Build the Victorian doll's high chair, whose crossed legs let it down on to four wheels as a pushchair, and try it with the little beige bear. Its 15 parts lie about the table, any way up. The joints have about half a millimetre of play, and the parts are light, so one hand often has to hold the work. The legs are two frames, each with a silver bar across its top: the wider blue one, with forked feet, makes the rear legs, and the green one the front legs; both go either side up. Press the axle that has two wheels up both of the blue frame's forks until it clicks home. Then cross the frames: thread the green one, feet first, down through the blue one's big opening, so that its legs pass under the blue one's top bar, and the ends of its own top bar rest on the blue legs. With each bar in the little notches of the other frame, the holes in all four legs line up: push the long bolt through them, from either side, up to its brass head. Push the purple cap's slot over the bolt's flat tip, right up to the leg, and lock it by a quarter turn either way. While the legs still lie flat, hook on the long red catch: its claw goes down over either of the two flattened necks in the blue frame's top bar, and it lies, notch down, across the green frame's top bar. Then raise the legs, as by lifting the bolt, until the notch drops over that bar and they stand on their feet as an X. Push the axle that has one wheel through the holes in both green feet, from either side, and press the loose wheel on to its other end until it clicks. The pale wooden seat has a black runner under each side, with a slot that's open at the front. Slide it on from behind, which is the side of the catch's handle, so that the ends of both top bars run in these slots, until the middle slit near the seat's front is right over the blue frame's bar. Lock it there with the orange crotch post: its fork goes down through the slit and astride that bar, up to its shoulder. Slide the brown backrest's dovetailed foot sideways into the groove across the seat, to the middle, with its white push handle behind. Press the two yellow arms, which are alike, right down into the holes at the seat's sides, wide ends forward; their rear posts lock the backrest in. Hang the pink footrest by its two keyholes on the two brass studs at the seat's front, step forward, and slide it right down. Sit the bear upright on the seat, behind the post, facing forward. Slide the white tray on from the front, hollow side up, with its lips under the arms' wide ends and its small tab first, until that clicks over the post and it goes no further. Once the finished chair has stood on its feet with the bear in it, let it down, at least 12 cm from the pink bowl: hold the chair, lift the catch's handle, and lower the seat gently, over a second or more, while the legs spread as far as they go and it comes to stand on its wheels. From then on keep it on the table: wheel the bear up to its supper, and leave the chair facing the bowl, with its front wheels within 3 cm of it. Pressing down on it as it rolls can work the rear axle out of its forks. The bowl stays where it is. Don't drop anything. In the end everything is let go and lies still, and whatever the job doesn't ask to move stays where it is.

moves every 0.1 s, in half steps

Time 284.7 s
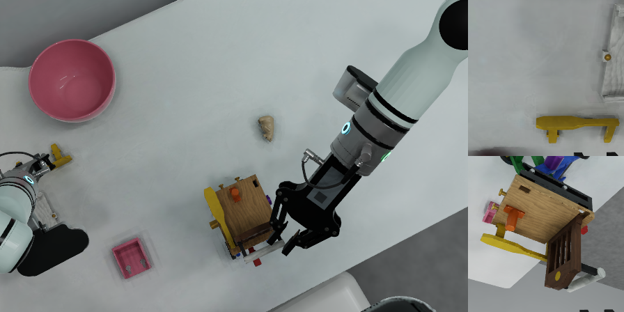C576 R513674264448560439581511443015e605614297 L415720300478587544412501453023e426617221

L488508505501498503500
L488506505
L495504504
L496500503
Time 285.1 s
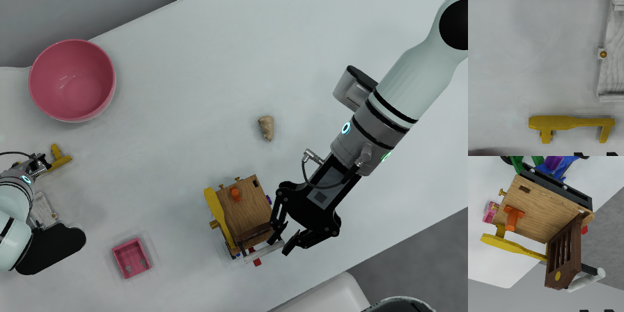C576 R513674264448560439581511443015e605614297 L413722301476587544412500452023e427618221

hold
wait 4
L487506482502500501495
L473512464502500501495
L474512467
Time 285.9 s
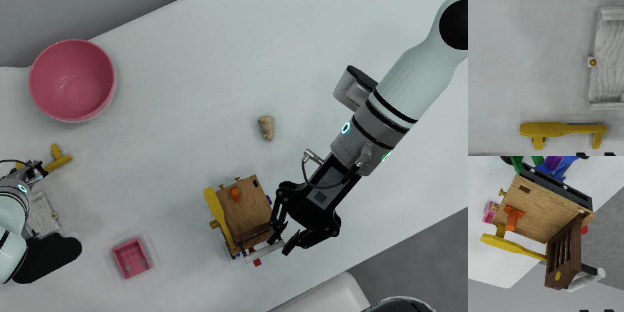C576 R513674264448560439581511443015e605614297 L411723297476586544412500452019e426619219

L480520490500500500494
L487528507500500500494
L487528503
L498522508
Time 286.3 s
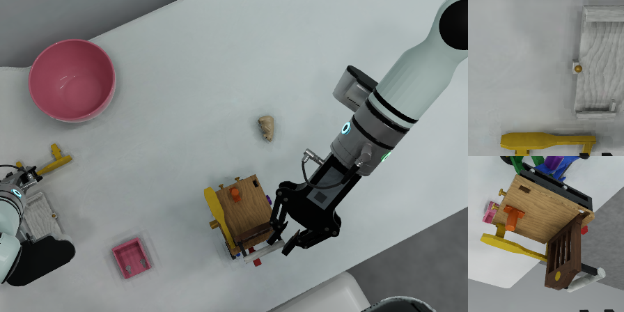C576 R513674264448560439581511443015e605614297 L408728297475586544412500452013e428621220

L497518510
L498518508
L498512508e514518503
L499512506
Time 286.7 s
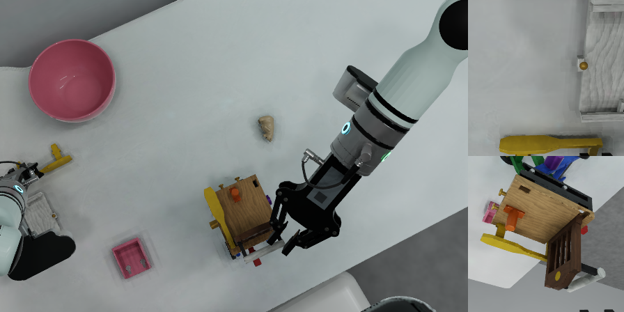C576 R513674264448560439581511443015e605614297 L407731299476586545412499453013e432624222

L498514504
L499514502
L501508507
L500506504
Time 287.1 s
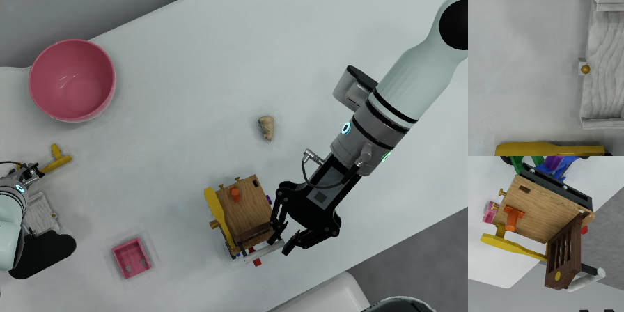C576 R513674264448560439581511443015e605614297 L406733300476586544412499452013e434626223

L501502503
hold
L502500501501500498487
L501500503501500498487
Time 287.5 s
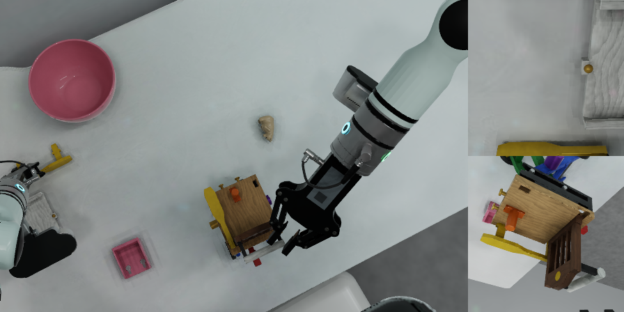C576 R513674264448560439581511443015e605614297 L407733300476586544412500452007e435627223

L497500501500500500494
L498500499500500500494
L500500500500500500494
hold
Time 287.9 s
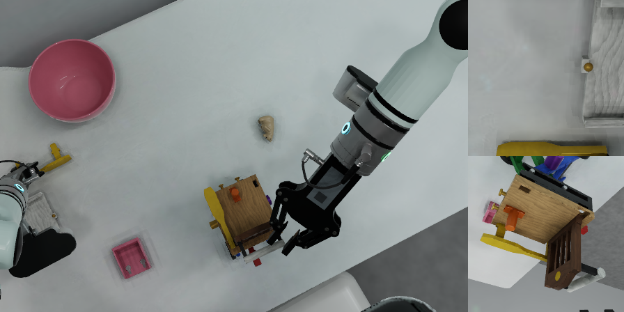C576 R513674264448560439581511443015e605614297 L406733300476586544412500452007e435627223

hold
hold
hold
R490500520514500503512 L500482500
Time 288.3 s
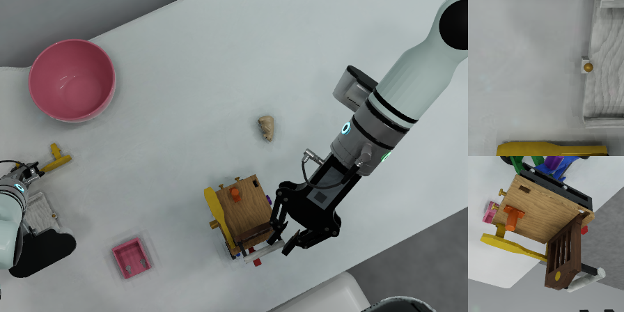C576 R513675264448561440581512443017e605613298 L407733300476586544413501452007e434626223

R483500538529498506512 L500462500
R474500547536498509508 L511448501498496490494
R472502546537498507500 L522444500497490480494
R473506540533496506500 L545448505498484474494
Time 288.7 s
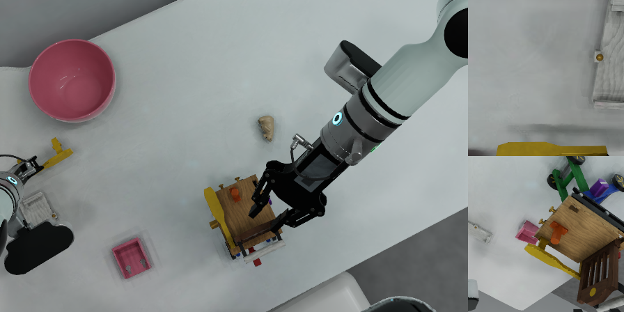C576 R508675273446571455581529448027e604609299 L411724300483589542416508447007e428620222

R475506536531496505500 L557456502498484474494
R482506527523498503500 L551470501497488479494
R481506524521496502500 L549474500497488480494
R479510528524496501500 L558472500495486479494
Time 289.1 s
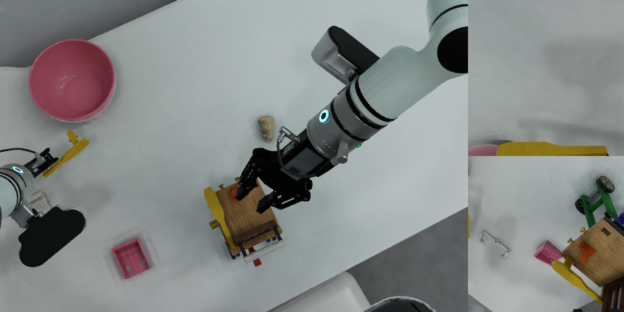C576 R504677279445577467581539456027e602606301 L423718299493592538424520438007e426615222

R477506527524496501500 L563472505497488480494
R480506526524496501500 L561472504496486482494
R478508529526494502500 L565474500492486480494
R477508527524494501500 L568474503495488479494
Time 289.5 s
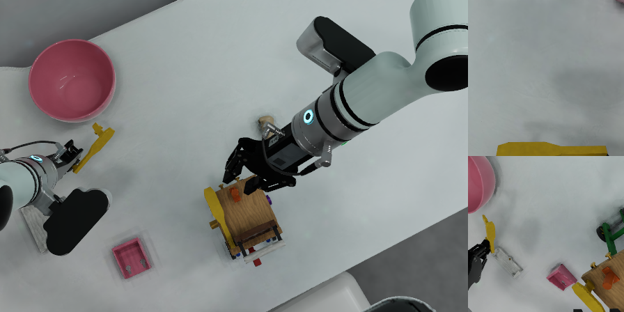C576 R500679285445581479582546465027e598603303 L436713300503594534435528429007e426613224

R477510524523496498500 L566476502495486479494
R477510524525494499500 L569478501492486480494
R477510522525494499500 L568476503492488480494
R477510524523494498500 L573478501490488479494
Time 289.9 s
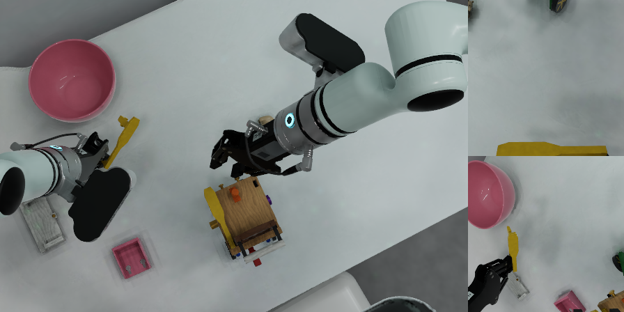C576 R496681291446584491582550474027e593602305 L447709300512595530445532423007e427611226

R477512524524492497500 L574480500490486479494
R477512524524494497500 L572482503489486481494
R477516522524494497500 L572484501489488481494
R479516519522494496500 L569484501489488481494e520510517
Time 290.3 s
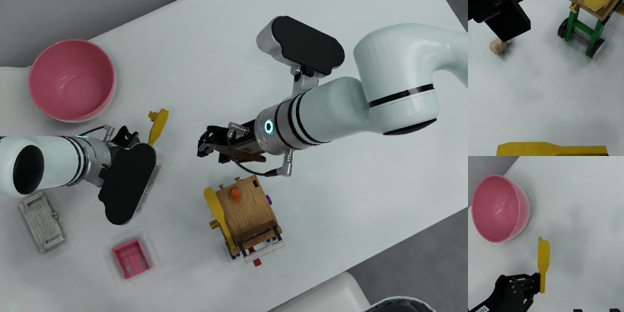C576 R491684296449586505585551487027e584603306 L463705300524594524460532414007e431611230

R483514516520496497500 L558488500490488484494
R486510513514496498500 L540492500492492489494
R493506505505498498500 L533496501493494492494
L530498502493492492494
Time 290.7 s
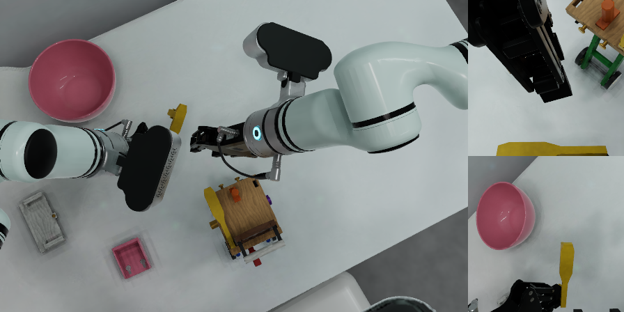C576 R489686298450586510586551492027e580605306 L471704300530593521468530410007e434613233

L529498501496494491494
L522498500495496493494
L518498500496496495494
L518498500496496495494
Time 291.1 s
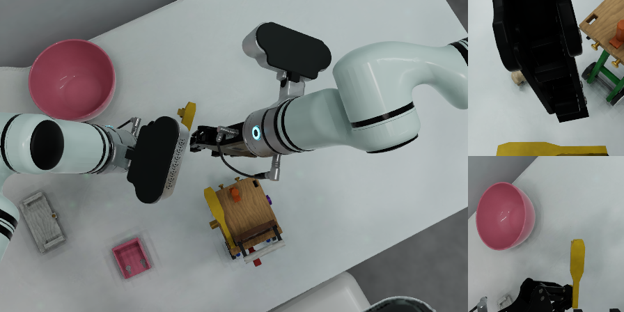C576 R489686298450586510586551492027e580605306 L475703300533592518473528408007e436613234

L518498500496496494494
L517500502496496494494
L513500500
L509500500
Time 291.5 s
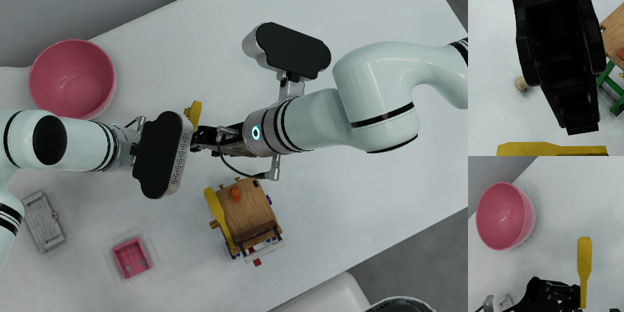C576 R489686298450586510586551492027e580605306 L478703300536592517476527407007e437614235

L504498500
hold
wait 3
R503496521
R504492545
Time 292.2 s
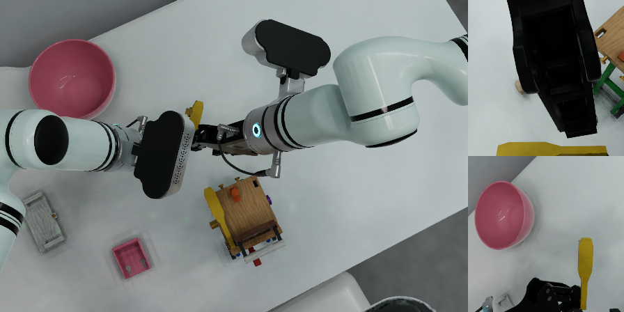C576 R489686300450586510586550493027e580604306 L478703300536592517476527407007e437614235

R498506562
R491522554
R493522532
R490524515
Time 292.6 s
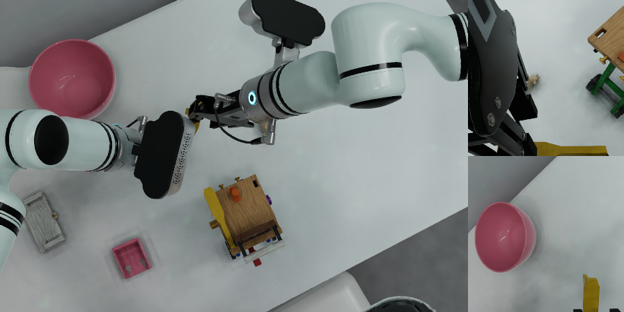C576 R487689310450586511586551493027e580604306 L478703300536592517476527407007e437614235

R486528506
R487526503
R490520502
R492516503
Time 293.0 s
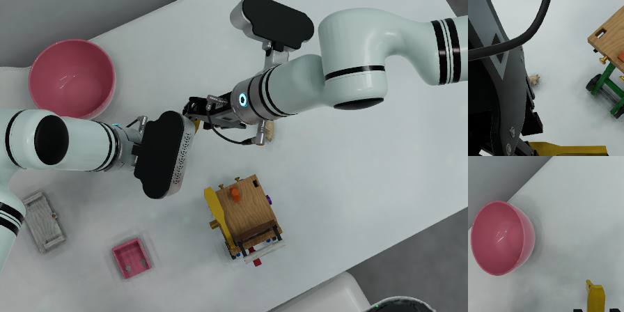C576 R485693310450586510586551492027e578607306 L478703300536592517476527407007e437614235

R493516501
R493512501
R493512501
R493512501
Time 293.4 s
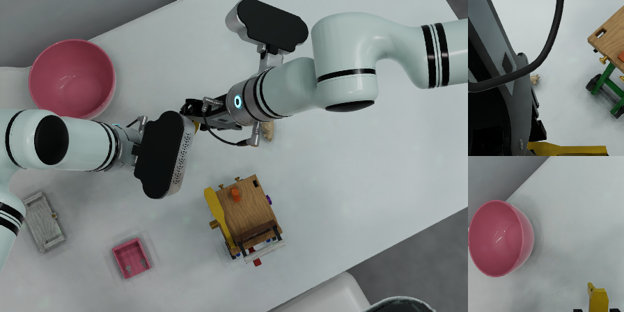C576 R484695311450586510586551492027e576609305 L478703300536592517476527407007e437614235

R493512501
R495506502
R499502502
R500500500500500500473
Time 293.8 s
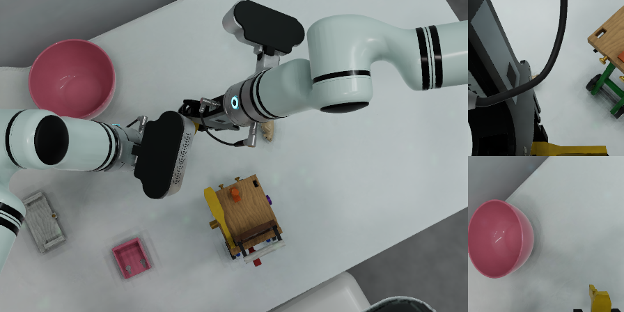C576 R483697311450586510586551492021e575610305 L478703300536592517476527407007e437614235

R500500500500500500473
R500500500500500500485
R500500500500500500486
R500500500500500500486
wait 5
L500500500500498500514
L500500500500498500509
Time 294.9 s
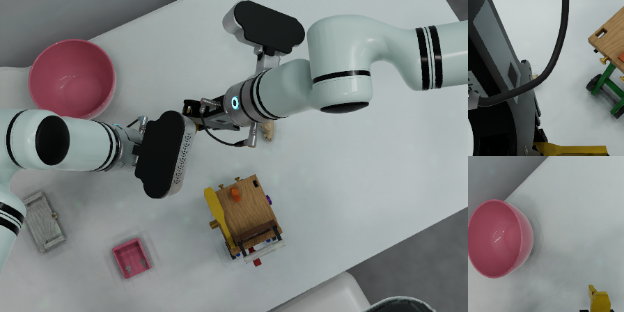C576 R483697311450586510586551492015e575610305 L478703300536592517476527407008e437614235

L500500500500500500506
hold
hold
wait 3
L495486497
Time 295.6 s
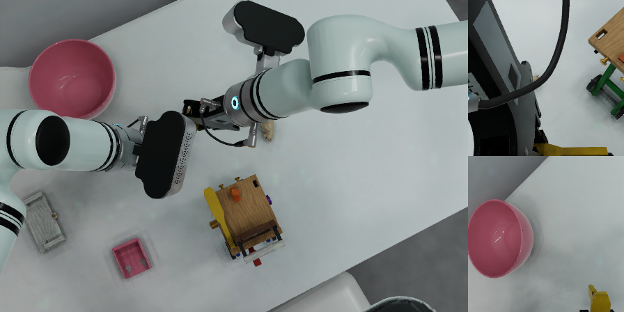C576 R483697311450586510586551492015e575610305 L479703300536592517476527407015e437613235

L489472495
L483456489499502497500
L480448483497504496500
R512482490499494493490 L497478462495510493500
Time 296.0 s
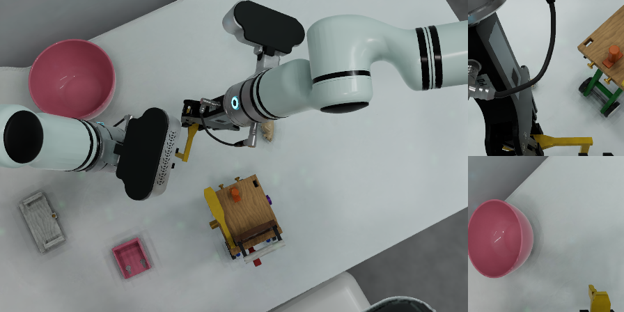C576 R484697310451587510587550493015e575609305 L476695297538591515474526407015e433610233

R524464483498488486490 L516510446491518491500
R518462487499490488490 L523522446491514491500
R526460484497488487490 L526532457495510493500
R539454473496484482490 L530544455495510493500
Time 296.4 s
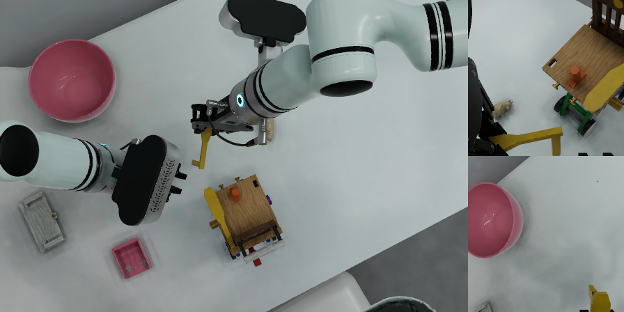C576 R489689306460591504592540500015e574601307 L479700287544590507467524409015e432613231

R533452479497486483490 L529544456495510493500
R536456473497482480490 L518524478497506496500
R546458467494480477490 L505508494
R531470480495486484490
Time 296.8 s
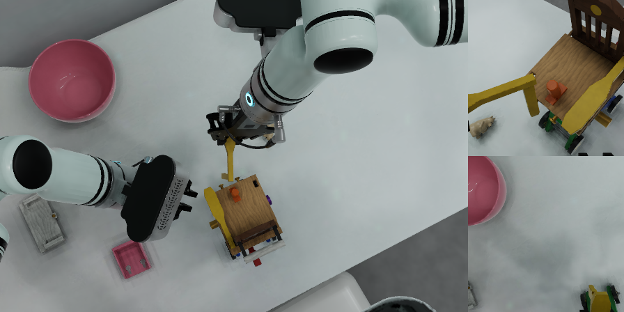C576 R497681300473596496596527511015e572593307 L482704283546589504464523410015e433616230

R531478478495484484490
R546480467491478478490
R548488459489476474490
R544500462488476476490
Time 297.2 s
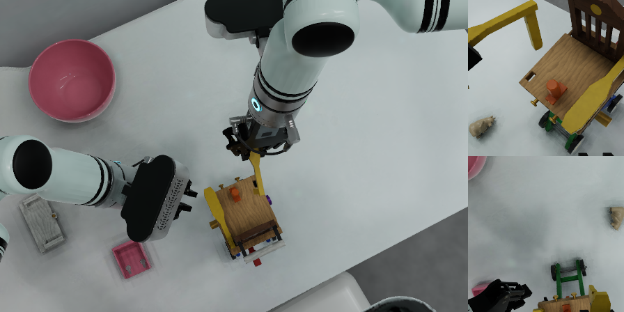C576 R505678295487598488596515522015e568590306 L482704283546589504464523410015e433616230

R541516460486476475490
R535524466487478478490
R521520477492486485490
R505522485494490490490
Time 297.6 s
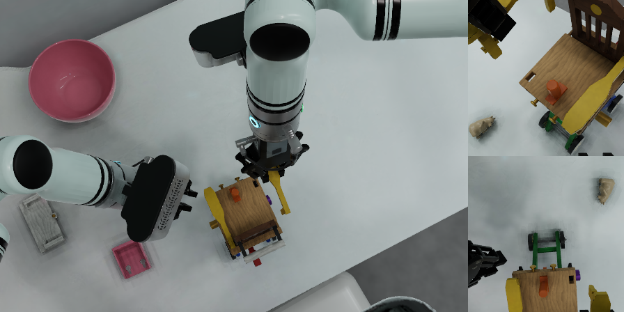C576 R512682288505598479593503537015e560593305 L482704283546589504464523410015e433616230

R497526487494490490490
R500526487494492490490
R501518489495494493490
R497514492
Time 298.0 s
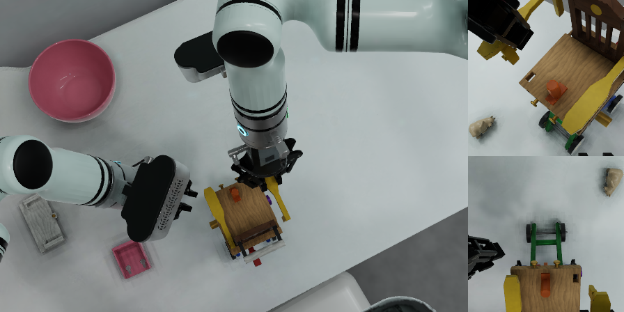C576 R511686286511596476591500541015e554596303 L482704283546589504464523410015e433616230

R494512495
R491512495
R490512497
R491512495
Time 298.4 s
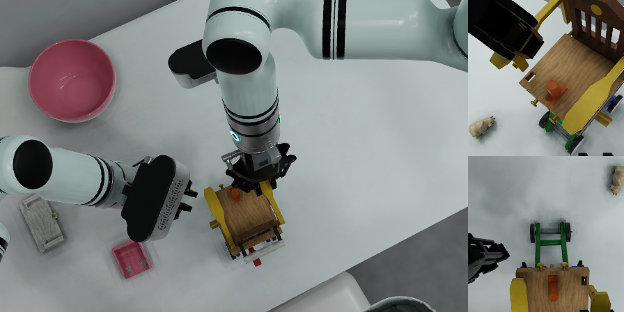C576 R510688285511596475591500541015e551598301 L482704283546589504464523410015e433616230

R496508498
hold
hold
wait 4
R497504501502500501490
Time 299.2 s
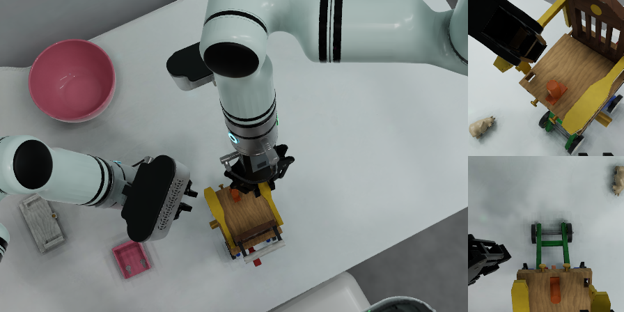C576 R509689285511596476591500541015e551598301 L482704283546589504464523410015e433616230

R496506500504500502490
R496508498
R499510497
R503512499
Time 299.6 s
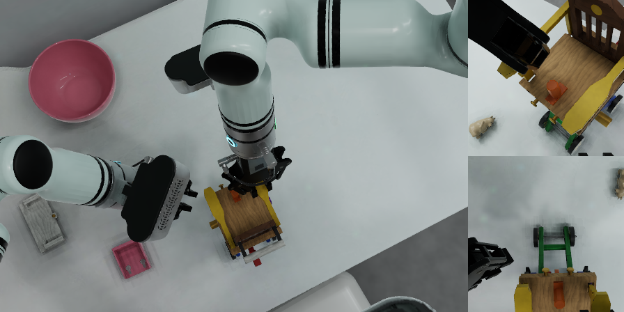C576 R508691285511597477591500542015e551599301 L482704283546589504464523410015e433616230

R503514499
R502510501
hold
hold
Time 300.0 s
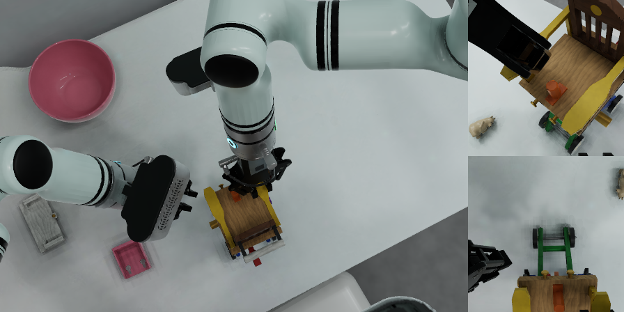C576 R509692285511597477591500542015e551600301 L482704283546589504464523410015e433616230

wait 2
R500506500
R500512500
R500510500
R500508500
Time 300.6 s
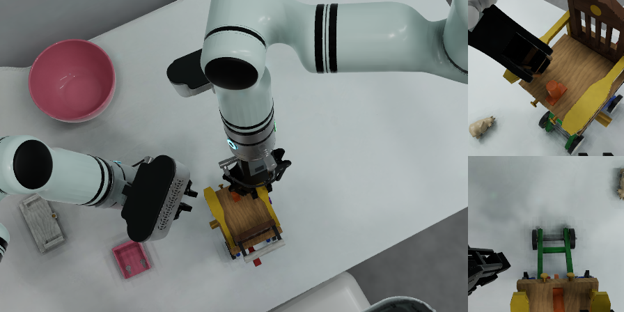C576 R509694285511597477591500542015e550601301 L482704283546589504464523410015e433616230

R500510500
R501508498
hold
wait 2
R500502500500500500514 L477504488496486500500
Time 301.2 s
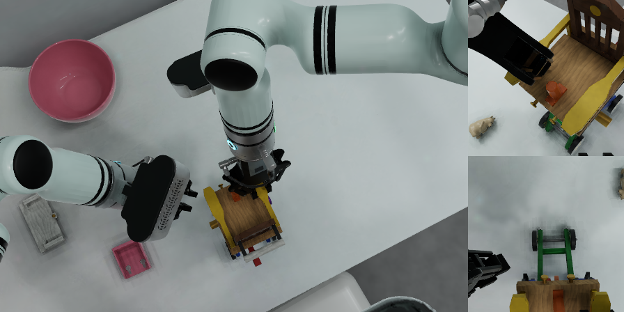C576 R509695285511597477591500542016e550601301 L482704282546589504465522409015e432617229

R500502500500500500509 L451508477492472498500
R501502498500500500506 L432518470490468497500
L430524469490466497500
L451518477494474499500
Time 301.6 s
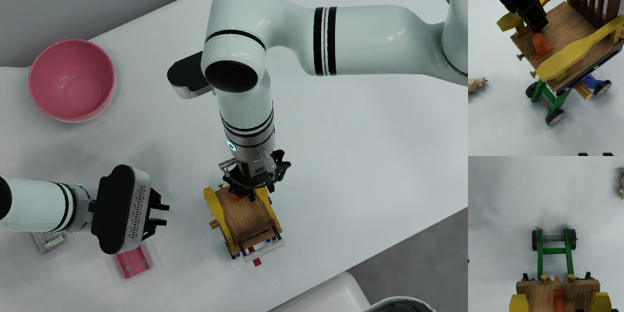C576 R509695285511597477591500542023e550601301 L471708277546588508486517402015e427618220

R498490504 L452522476494476499500
R497480505 L448526474493474496500
R497480505 L448526474492476498500
R495474506 L449526476492474498500
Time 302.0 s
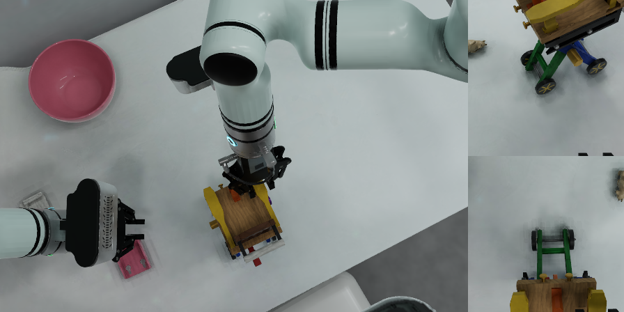C576 R509692285511597477591500541023e550600301 L462713272546588512502512401015e424620213

R495468506 L446530475491470495500
R492470507 L447530475493474496500
R497484505 L454530476493476496500
R499494502 L459528479493474496500
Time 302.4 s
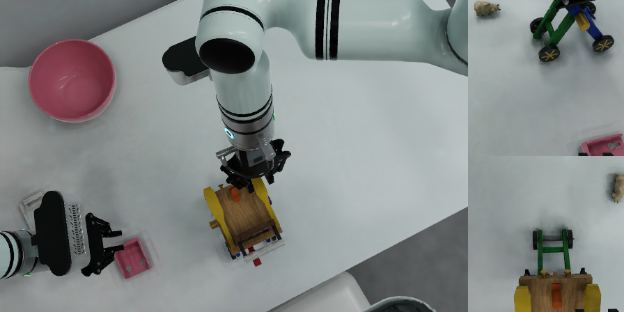C576 R508688287511597477591500541023e550598301 L452719268546588516520507402015e423622208

L460530477493476496500
L477518488497486496500
L482516491497488496500
L487516491497488496500
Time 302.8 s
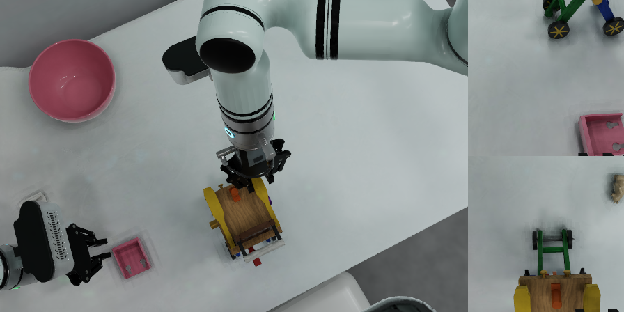C576 R508688287511597477591500542023e550597301 L447723265546587518531504405015e424624206

L483518489495488497500
L488514492496490498500
L491510495498492499500
L491510495499492497500
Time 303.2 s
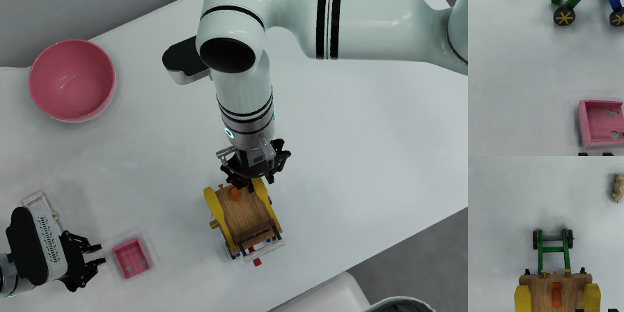C576 R508688287511597477591500542023e550597301 L445725264545587519537501407015e424626206

L491510495497492496500
L492510494496492498500
L495506497
L496504500
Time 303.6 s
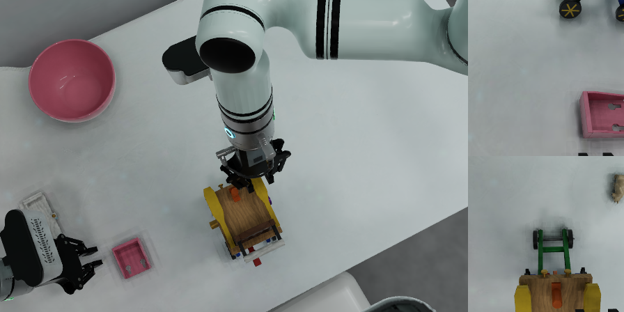C576 R508688287511597477591500542023e550597301 L443727263545587520541500409015e425627206

hold
hold
L502498501
L502498501
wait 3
L518480509
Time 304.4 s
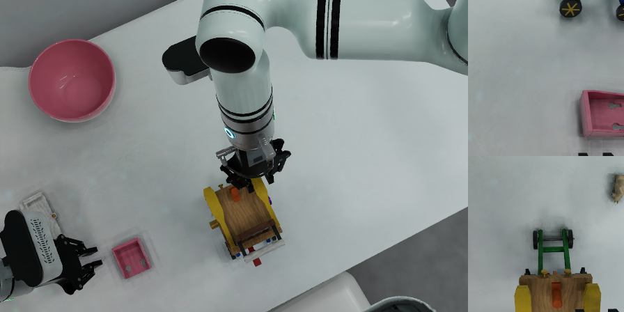C576 R508688287511597477591500542023e550597301 L444727263546587520542499409015e425627206

L535460515
L544472520
L541498516
L530506511
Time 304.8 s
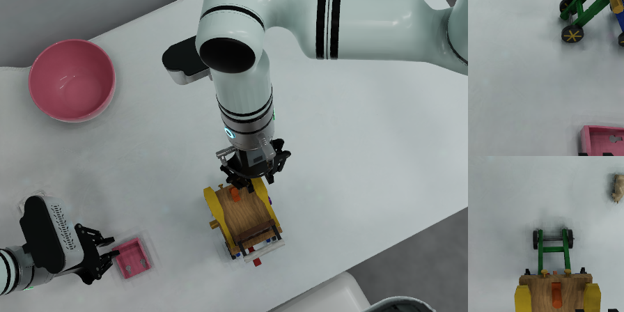C576 R508688287511597477591500542023e550597301 L451723267545587520542499409015e424625205

L522516509
L512526506
L514528503
L513522505
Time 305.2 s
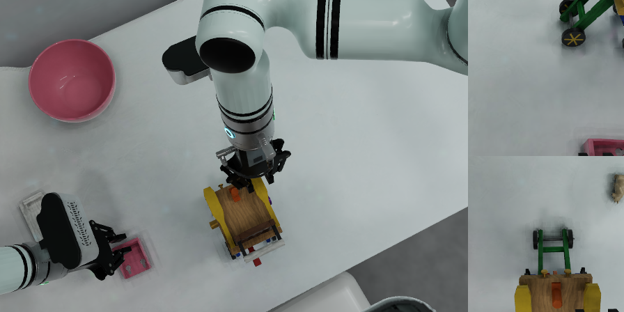C576 R508688287511597477591500542023e550597301 L455727268546587520541500409015e426627207

L510518503
L507516504
L502510501
L504510502
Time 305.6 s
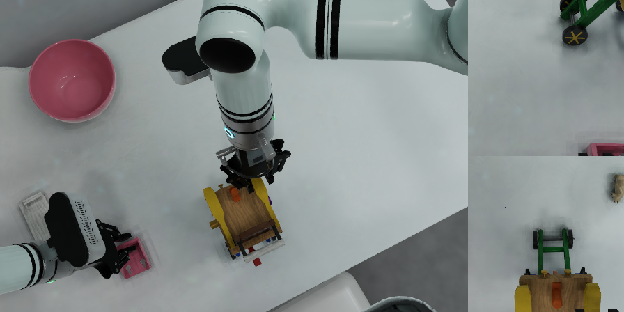C576 R508688287511597477591500542023e550597301 L456729269546587520541500409015e427629208

L505512503
L508514502
L504510500
L501506498
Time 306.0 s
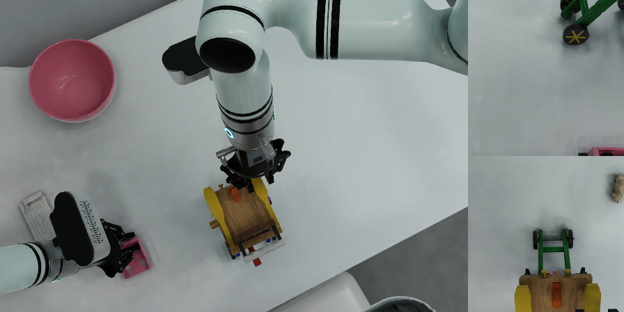C576 R508688287511597477591500542023e550597301 L457731269546587520541499409015e429630209

hold
L498504499500500500485
L498504499500500500485
L500502500500498500494
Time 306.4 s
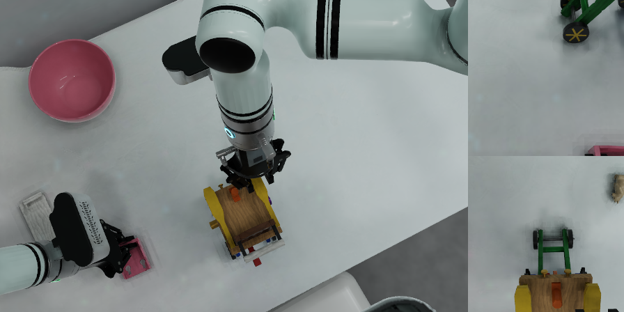C576 R508688287511597477591500542023e550597301 L457731269546587520542500409005e429630209

hold
hold
hold
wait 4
L500484500
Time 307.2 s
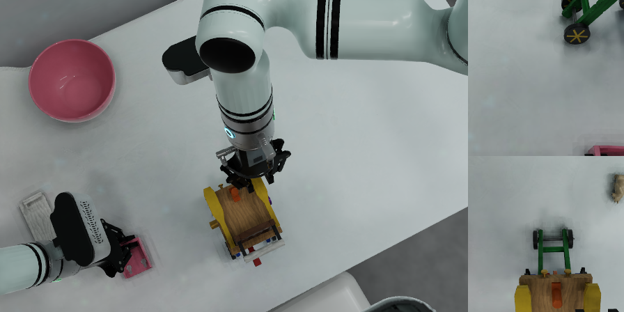C576 R508688287511597477591500542023e550597301 L457731269546587521542499409005e428630208

L500468500
L493448501
L490442497
L489456499
